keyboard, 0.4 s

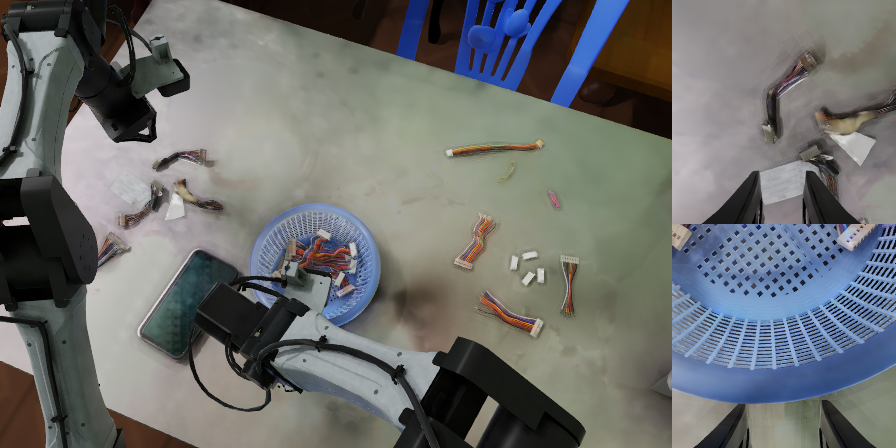R -46 835 204, 8 95 30, 98 -2 -19, 36. L -278 756 498, 18 98 12, 58 -1 -81, 22. Camera 872, 0 91 42, 100 0 0

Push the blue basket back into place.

R> a4 r1 w6 x1
